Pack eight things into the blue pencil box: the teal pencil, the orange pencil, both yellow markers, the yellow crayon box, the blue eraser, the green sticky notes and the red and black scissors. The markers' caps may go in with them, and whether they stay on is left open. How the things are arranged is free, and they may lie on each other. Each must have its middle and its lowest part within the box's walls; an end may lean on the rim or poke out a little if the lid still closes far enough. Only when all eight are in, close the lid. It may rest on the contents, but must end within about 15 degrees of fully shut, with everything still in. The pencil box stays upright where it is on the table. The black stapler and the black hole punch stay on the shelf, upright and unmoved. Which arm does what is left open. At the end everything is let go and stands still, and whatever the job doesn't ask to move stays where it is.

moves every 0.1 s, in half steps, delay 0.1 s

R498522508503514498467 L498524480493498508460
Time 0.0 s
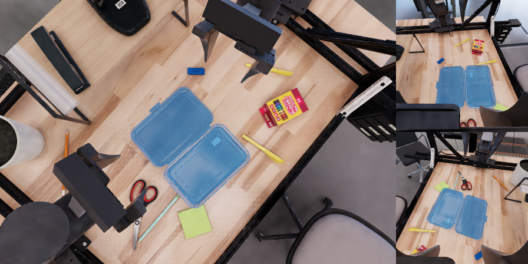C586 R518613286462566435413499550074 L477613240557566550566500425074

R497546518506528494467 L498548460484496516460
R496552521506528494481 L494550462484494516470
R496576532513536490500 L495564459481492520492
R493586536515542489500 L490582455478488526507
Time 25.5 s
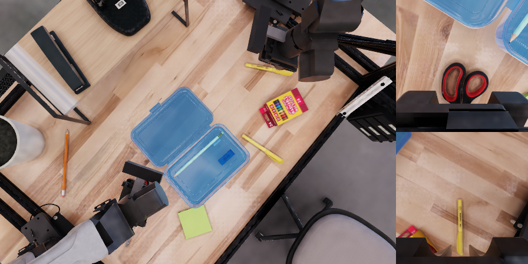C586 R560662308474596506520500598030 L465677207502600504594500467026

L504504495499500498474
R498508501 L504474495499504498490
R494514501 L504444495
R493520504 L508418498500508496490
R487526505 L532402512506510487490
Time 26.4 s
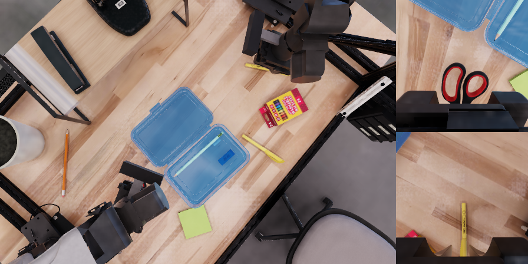C586 R558668307474596501521504598030 L467663209500600503593501462026

R493534516509496500500 L580474547503524494490
R495530512509496500500 L581480548504524495490
R495526512509498500500 L584478551503526494490
R497526511509498500500 L587476552505526493490
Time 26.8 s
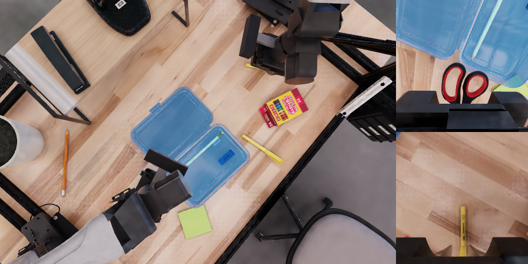C586 R558672307474596501520504598030 L479662217501600504588501453026

R497526511509498500500 L586476550505526493490
R496524509507498500500 L584476551505526493490
R497522511507498500500 L584478551505526493490
R497520511507498500500 L584478551505526493490
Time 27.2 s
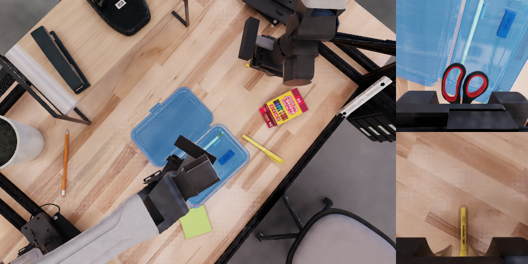C586 R558675307474596501520504598030 L491662225502600504583501444026

R497518511509498500500 L584478551505526493490
R497514511509498500500 L584478551505526493490
R496512509507498500500 L585478548505526493490
R496510509507498500500 L585482548505526493490
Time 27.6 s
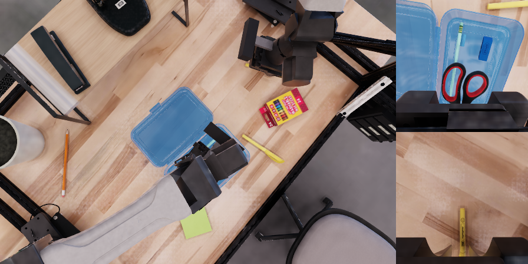C586 R558675307474596502520503598030 L503662234503600505576501435026

R496510509507498500500 L581486546502524492490
R496510509507498500500 L560486533502520492490
R497508506 L542498517502516492490
R498504504 L530506508501512495490
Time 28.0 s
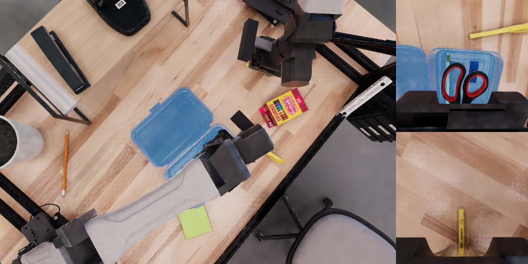C586 R557677308474596504519501598030 L513663240504600505570501428026

L523516503501508495490
L516520500501506495490
L511518496500504496490
L501516490
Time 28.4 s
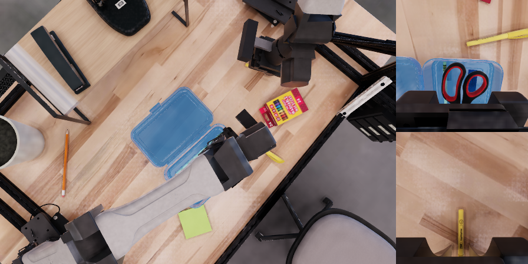C586 R557677308474596504519501598030 L515668242506600506568500427026

L504510491
L504510491
L504510491
L504510491
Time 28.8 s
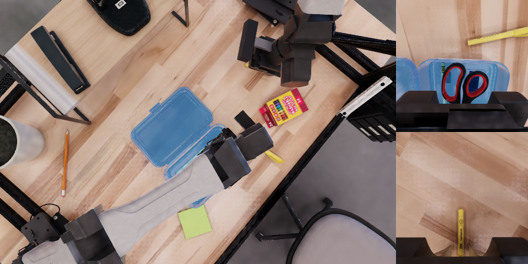C586 R557677308474596504519501598030 L515671242506600506568500427026

L504510491
L504504491
L505498493
L504498491
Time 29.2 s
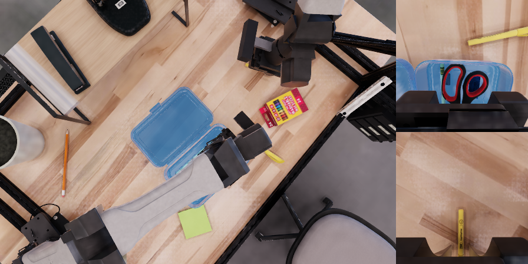C586 R557677308474596504519501598030 L515673242506600506568500427026

L504498491
L504496491
L505496493
L503496494
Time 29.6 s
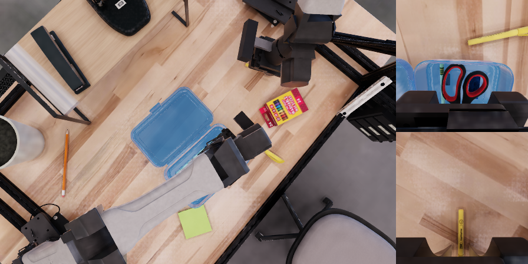C586 R557677308474596504519501598030 L515673242506600506568500427026

L502496496
L502496496
L502496499
L500496500
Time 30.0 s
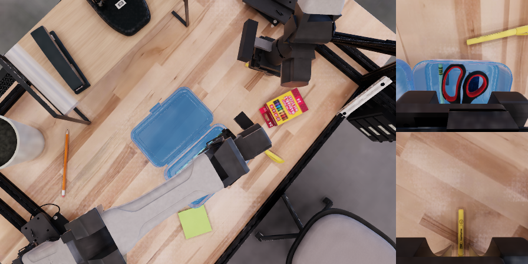C586 R557677308474596504519501598030 L515673241507600505567499426026

L500496500
L500496500
L500496500
L500496500
L500496500
L500496500
L500496500
R498502501500500500470 L501496502502500499514
R498502501500500500470 L501496502500500500513
R496500498498502501484 L500496500500500500512
R499500498500502500493 L503496501
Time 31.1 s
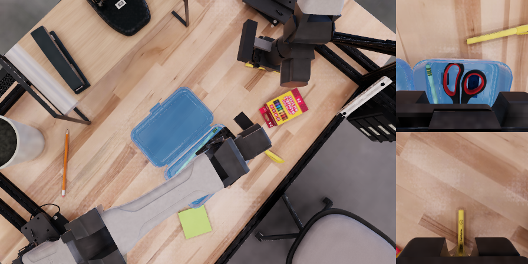C586 R557677308474596505518500598007 L514673241506600504567499426037

R499500498500502500493 L505496504
R499500498500502500493 L505496504
L505496504
R497454499499496503493 L505450501504500495500
R498408501499488503493 L504406502506500494500
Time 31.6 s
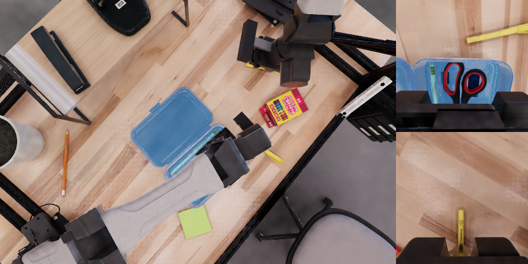C586 R557676310474596507518498598007 L514672241505600504567500426037

R495392480494482501493 L487380501508496491500
R493394444479480500493 L475372500513492483500
R488426435484478500493 L447396491514484485500
R484450444491478500493 L427430484512480489500
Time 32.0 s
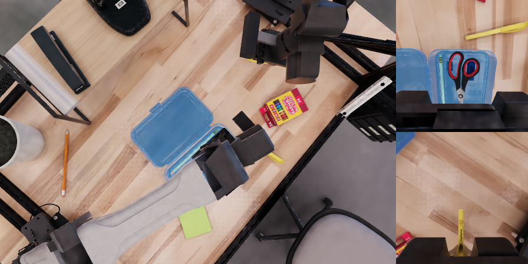C586 R556663307472596505510498599007 L511655239512599508568498427037

R481464439493476500493 L409462483509476495500
R489476460496482500493 L429488492504480500500
R484478447496478500493 L428498495504478500500
R474478427494474501493 L424502493508476498500
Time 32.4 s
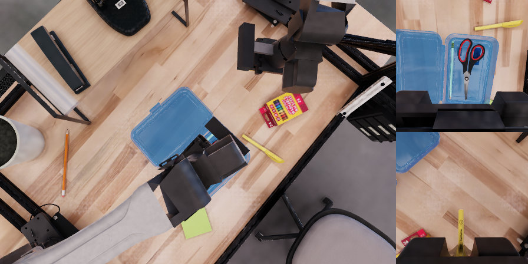C586 R553662302472596504502497600007 L501650237515598512573497432037

R466478404491468500493 L406500485508472498500
R475478429494474501493 L429492492508478498500
R477478432494472501493 L430492494510476497500
R475478424494470501493 L423500491511476496500
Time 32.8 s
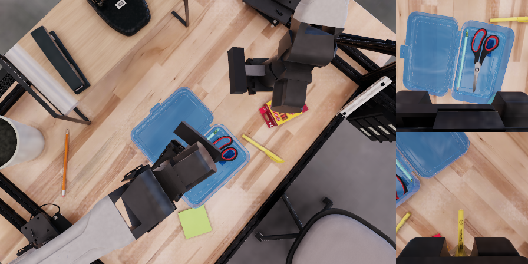C586 R547662291471596500490497599007 L490650234516597517579497439037

R465476407494466501493 L403506484510472497500
R477476428493474500493 L426502492508478498500
R478476430493472500493 L429502492508478498500
R477476423495470499493 L425506490508476498500
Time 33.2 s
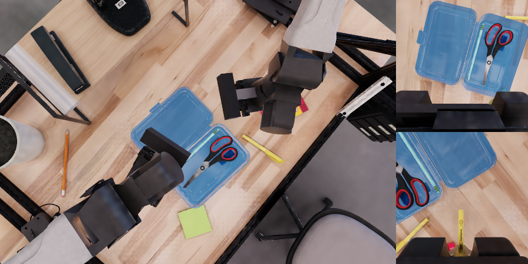C586 R542661281470595496478497598007 L479650232518596523584497446037

R470478407493466500493 L405508483509472500500
R481478430494472497493 L428506491509478500500
R485478433494472497493 L431506491509478500500
R483478422494470497493 L422510489509476500500
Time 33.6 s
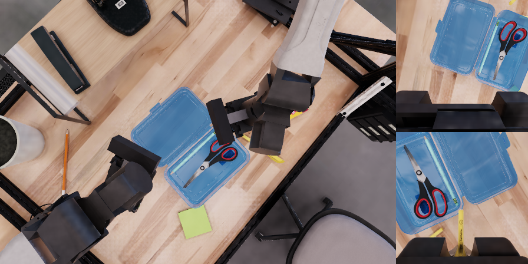C586 R536661270469595492466497594007 L468649229517594528589497454037

R478478409494466497493 L405512483509474500500
R487480434495472496493 L430508490509478500500
R487480436497472495493 L432510490509478500500
R484478428496470493493 L423514486509476500500
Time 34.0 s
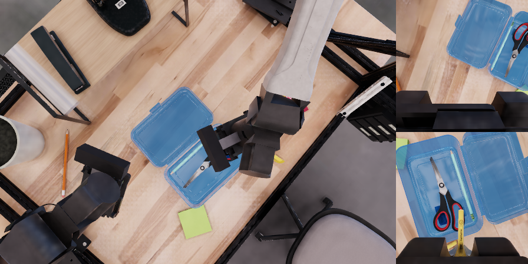C586 R531661259469594488455496589007 L457649227516593534593497463037

R476478410494466494493 L405516483509474500500
R487480436494472494493 L429512488507480500500
R490482439494472494493 L428518486506480503500
R490480434494470494493 L420526481505480504500
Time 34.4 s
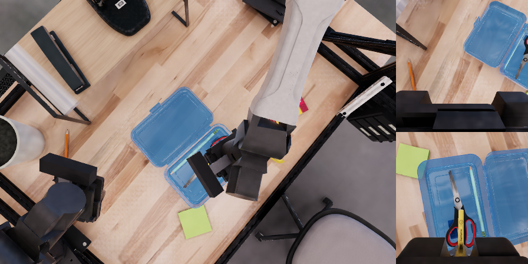C586 R526661249471594484444496583007 L446649225515590541596496473037

R483482418493468495493 L404528477507478505500
R491484443494476494493 L430522482506486506500
R499492462494482494493 L433532483504488507500
R506494474494486494493 L425544481504486507500
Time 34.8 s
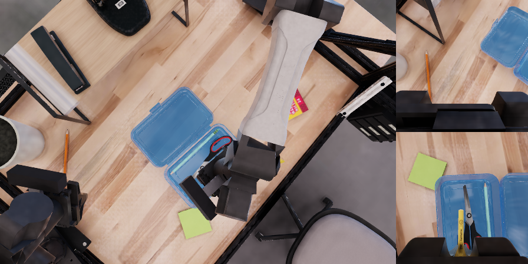C586 R521662240472594481436496577007 L434651223511588547599496484037

R509496472494486494493 L417550476504484507500
R509496476494488494493 L441540481502490503500
R512504481494492494493 L455540482500494504500
R512508484494494494493 L461542481499498503500
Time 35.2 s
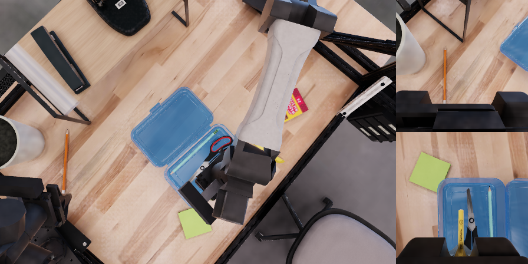C586 R521664238472594480433496574007 L423655222505585553600498494037

R513514486494494494493 L464544481498498504500
R515522494499494494493 L470538485498498501500
R516524500502494492493 L477532488
R518522499500496493493 L481530488498500501500
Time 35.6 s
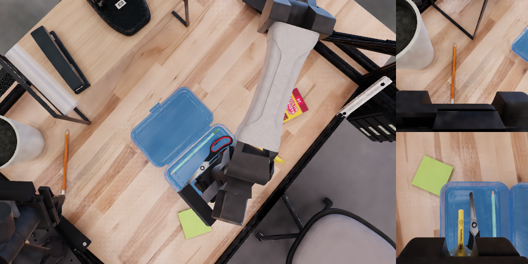C586 R520666236472593478433497574007 L417659220502584554600499498037

R517518497500496491493 L487530489
R518516499500496491493 L487530489
R518514499500496491493 L485528490497500499500
R518516499500496491493 L487528489498500501500
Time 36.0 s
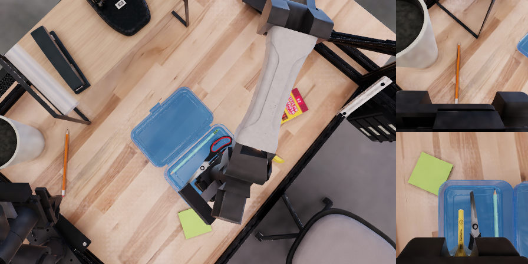C586 R520669236472593478433497574007 L415661220501583555600499499037

R518512499500496493493 L492524491
R518508499500496493493 L497522490
R515506498500496493493 L498520492
R517506497500496491493 L500520491
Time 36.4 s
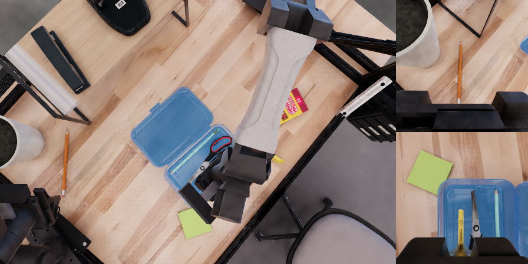C586 R520669236472593478433497574007 L414661220501583556600500498037

R517506497500496491493 L500520491
R517504497498496492493 L498520492
R515502498499496494493 L499514494
R512502500 L500508496
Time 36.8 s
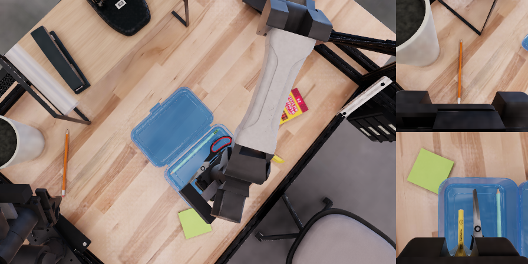C586 R521670236474594478432499573007 L414663219501584555600500499037

R509498500 L502504499
R506498499 L500502500
R504498500
hold
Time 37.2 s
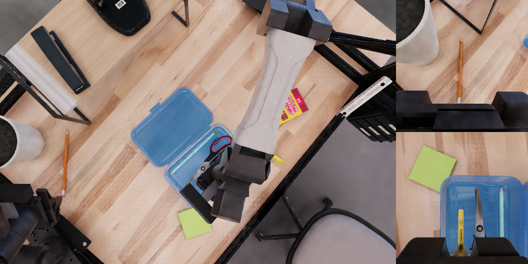C586 R522670236476594477432500573007 L414664219501584555600499499037

hold
hold
L500514521499496505486
L501528538498494513486
L498528524495492512500
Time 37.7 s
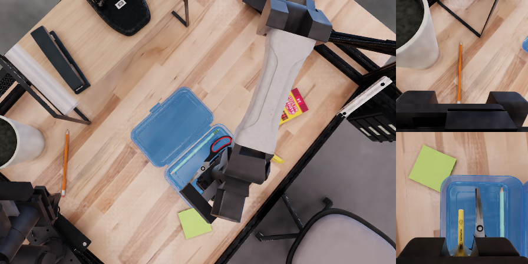C586 R522670236476594477432500573007 L415665224501582557600501497018

L490532515492486514500
L489526525499486514500
L491524524499488514500
L489526509497488511500
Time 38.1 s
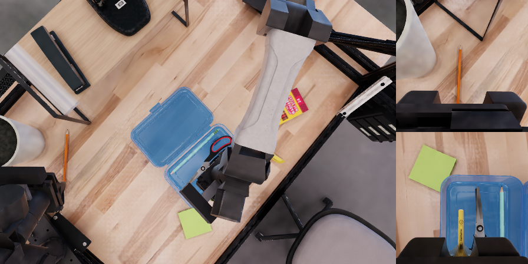C586 R522670236476594477432500573007 L415669228495583555600506500023

L489524504498490508500
L489524501500492507500
L491518500499494505500
L492516498498496504500
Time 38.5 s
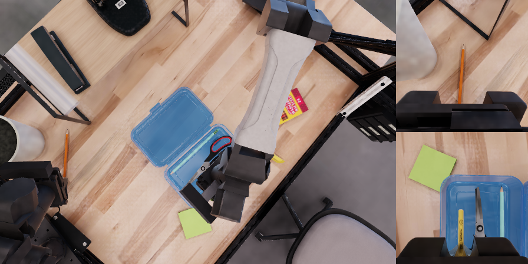C586 R522670236476594477432500573007 L414673229491583554600509503023

L493514500
L495516499
L494518497
L494514497
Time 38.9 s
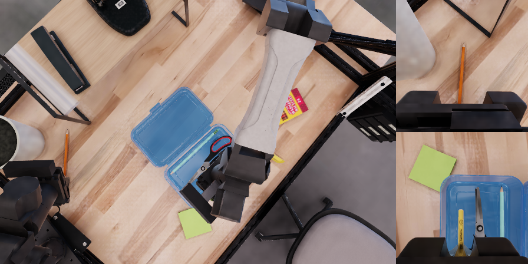C586 R522670236476594477432500573007 L414676229491584554600509503023

L495510496
L495508496
L494506497
L495504499
L495506499
L494506497
L495504499
L494504497
L494506497
L494506497
L495506496
L495506496
L495506496
R500498500500500500514 L494506497499498503477
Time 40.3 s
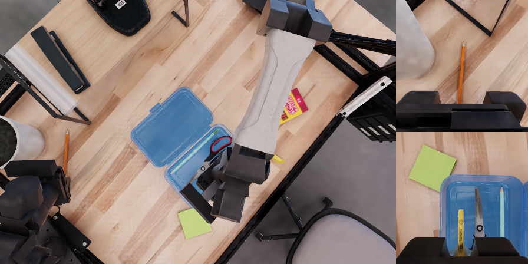C586 R522670236476594477432500573007 L414676229491584554600509503023

R500498500500500500514 L494506497499498503477
R500498500500500500514 L493504495498496504492
L493504495
L494502497
